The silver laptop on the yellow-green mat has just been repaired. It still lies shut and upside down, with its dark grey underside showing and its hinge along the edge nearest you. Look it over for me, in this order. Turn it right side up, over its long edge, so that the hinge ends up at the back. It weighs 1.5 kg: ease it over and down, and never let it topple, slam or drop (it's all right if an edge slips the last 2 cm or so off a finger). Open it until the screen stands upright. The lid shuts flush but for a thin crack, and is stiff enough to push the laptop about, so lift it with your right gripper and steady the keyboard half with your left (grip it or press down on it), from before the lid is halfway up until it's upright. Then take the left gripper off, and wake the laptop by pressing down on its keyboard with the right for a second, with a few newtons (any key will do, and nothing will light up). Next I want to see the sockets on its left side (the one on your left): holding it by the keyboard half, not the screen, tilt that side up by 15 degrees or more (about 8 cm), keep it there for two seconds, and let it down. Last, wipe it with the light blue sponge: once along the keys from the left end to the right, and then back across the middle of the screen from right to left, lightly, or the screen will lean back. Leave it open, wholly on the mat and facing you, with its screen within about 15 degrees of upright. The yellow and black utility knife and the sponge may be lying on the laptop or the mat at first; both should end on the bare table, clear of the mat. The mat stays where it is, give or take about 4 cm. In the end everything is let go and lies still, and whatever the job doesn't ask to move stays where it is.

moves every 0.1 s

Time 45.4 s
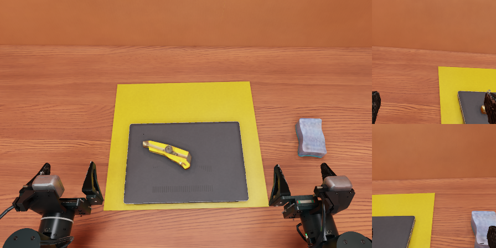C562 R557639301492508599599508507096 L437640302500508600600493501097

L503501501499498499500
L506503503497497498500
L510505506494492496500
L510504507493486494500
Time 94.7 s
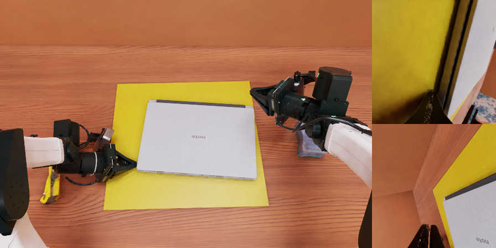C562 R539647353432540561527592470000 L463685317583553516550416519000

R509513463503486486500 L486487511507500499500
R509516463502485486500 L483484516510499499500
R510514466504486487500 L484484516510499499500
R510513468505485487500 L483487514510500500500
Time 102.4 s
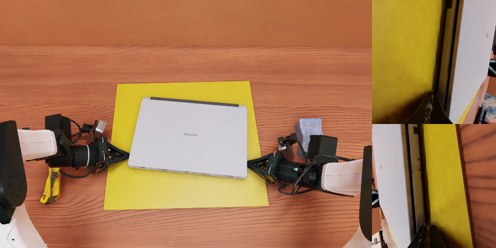C562 R540684318423551537550585486000 L458685324584551520550414507000

R504507493497501496506 L496507502501501505500
R502507493498501496500 L497507502501501505500
R499508493498501496500 L499506501500502504500
R495507492498500498500 L500506501501502503500
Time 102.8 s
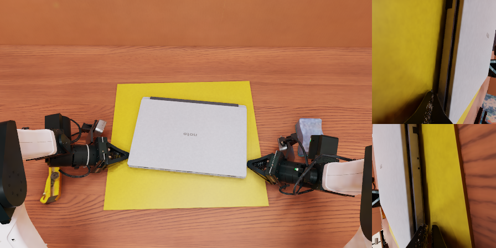C562 R540684318422551537550586486002 L457685324583551520551414507000

R493506491497499499500 L501506502501501503500
R493505490496499501500 L502505502501501502500
R491505490497499502500 L503505502
R490504490497498502500 L503505501
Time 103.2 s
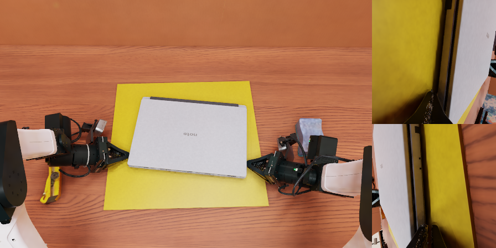C562 R540684318423551538550586486001 L457685324583551520551414507000

R490504489496498502500 L503505501500501501500
R490504489496498502505 L503505501
R490504489496498502505 L503505501
R490504489496498502500 L503505501
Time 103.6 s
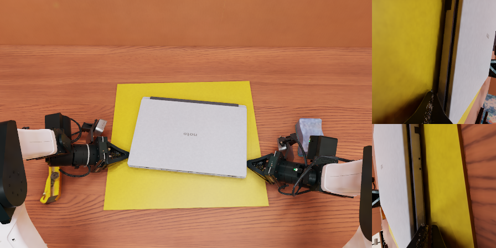C562 R540684318423551538549586486001 L457685325583551520551414507000

R490504489496498502500 L503505501
R490504489496498502500 L503505501
R490504489497498502500 L503505501
R490504489497497502500 L503505501
R490504489497497502500 L503505501
R490504489497497501500 L503505501
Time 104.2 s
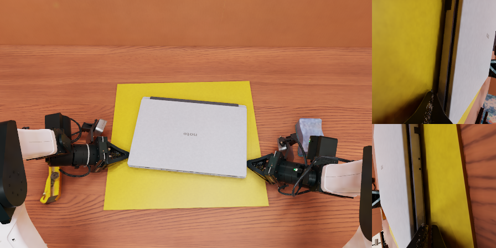C562 R540684318423551538549586486001 L457685325583551520551414507000

R490502489497497502500 L503505501
R489500489496497502500 L503504501
R488496490496497503505 L503504501
R487491491496497505500 L503503502
R486484493496498506505 L503502502
R485478493497498507500 L503502503
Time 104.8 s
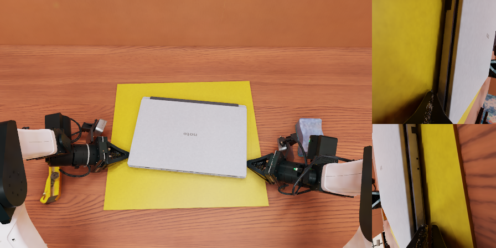C562 R540684318423552537549585482002 L457685325583551520551414507000

R483472494498497509500 L503501503
R482467495499496511500 L503500504500502500500
R481464496501496513500 L503500504
R481461498503495514500 L503500504
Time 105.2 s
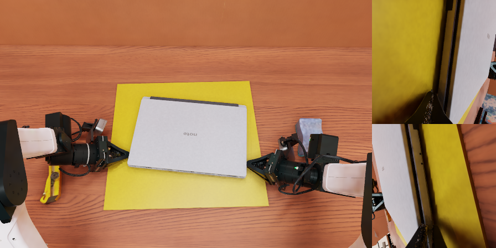C562 R539682317423553536547585476003 L457685325583552520551415508000

R481460498505496516500 L504499504
R481456498508495518500 L504499504
R479454498510496519496 L503499504
R477453496511496521500 L503499503
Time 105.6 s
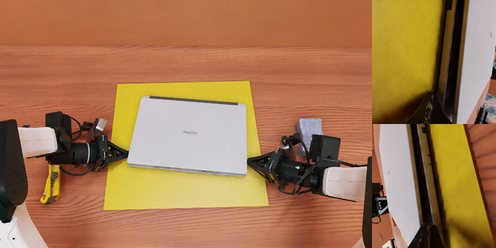C562 R539679319424549543544587478000 L457685325583552520552415507000

R476454495511496521500 L502499503
R473457493509495521500 L502500502501501500500
R471458491507495521500 L501500502
R469461490506495520500 L501500502501501501500
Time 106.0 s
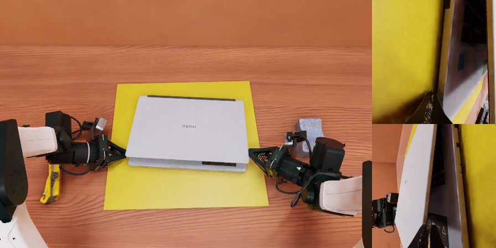C562 R538672323425535556535593489000 L457685325583552520552415507000

R469467487502497519500 L500499502
R472474488500498517500 L499499502
R476479489498500515500 L496496502501501502500
R484482494498503512500 L493492502502500503500
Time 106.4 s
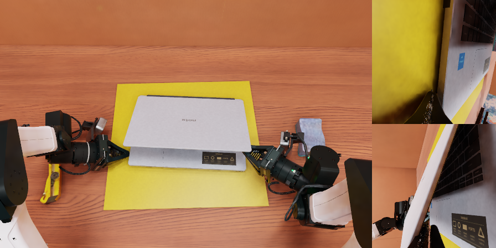C562 R533666322424522561523597493000 L457685325583553519553415508000

R488485496498504508500 L491487502502499501500
R492487498499504506500 L490482502501499500500
R495488500501504504500 L489479503502498499500
R496489500502502502500 L490479507506498499500
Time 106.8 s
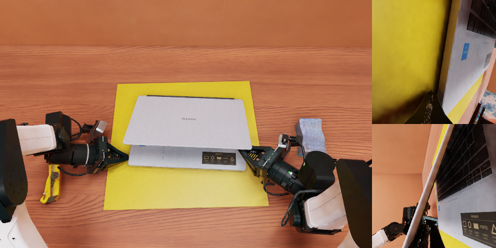C562 R531665322426520565517598489000 L457684322583555515553416513000

R497489500503502501500 L490476510507497498500
R497488501504502501500 L490474510507496497500
R498488501504503501500 L490473510506495496500
R498488501504503501500 L490474510506495496500
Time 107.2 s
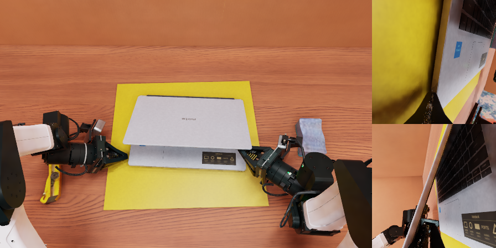C562 R531665322428520566516598488000 L457682323583553516552415513000

R499488502505503501500 L491475508504495496500
R499487502505503501500 L491475508504495495500
R499488501505502500500 L492477508504495496500
R499488501505501500500 L491479509505495497500
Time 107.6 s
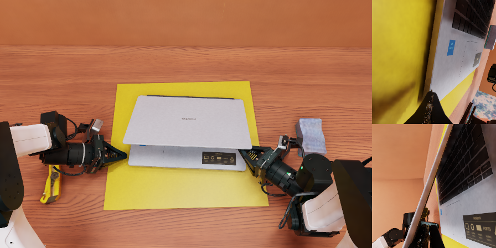C562 R531664322429519568515598487000 L456680322584551516549414516000

R499488501505501500500 L492481509505496498500
R499489501505501500500 L492482508505496498500
R499489501505500500500 L492483508505497498500
R499490501504500500500 L492483507505497498500
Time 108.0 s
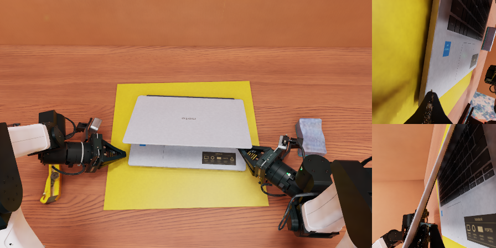C562 R531664322430519569515598488000 L456679323585550518548414516000

R499491501503500500500 L493486507505497499500
R499492501503499500500 L496491505503498499500
R499494500 L499496502
R499498500
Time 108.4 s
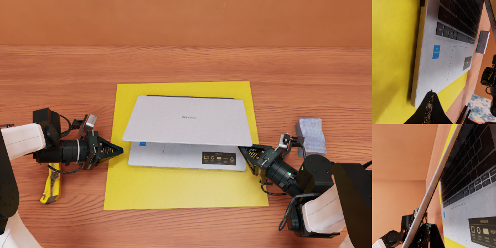C562 R531662323430517569515598491000 L455676324585548521546413514000

R499498500
hold
hold
L502501500
L505502500
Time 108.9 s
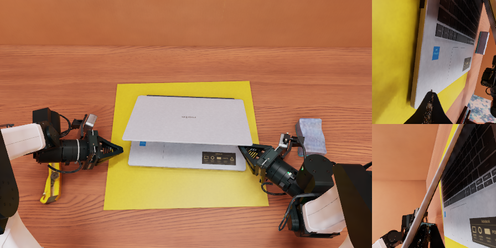C562 R531662323430517569515598491000 L455676325585548522546412514000

L513503499500498501500
L520505496499497500500
L527508492495497499500
L530513490492497499500
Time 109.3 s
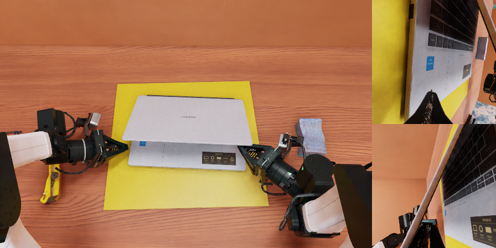C562 R531661322429517568515599491000 L459676327584547528547412509000

L526519489490496500500
L520523489489496501500
R501500502 L510529488488495505500
R501499503 L504535486488496508500
